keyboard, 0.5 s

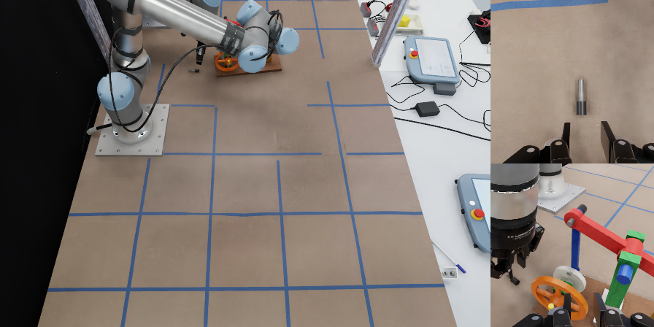R -6 821 1027, -44 58 69, 84 0 54, 26. L -194 945 1082, -24 97 2, 8 -1 100, 32. Camera 1018, 0 86 51, 100 0 0

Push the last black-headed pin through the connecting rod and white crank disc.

R> x1
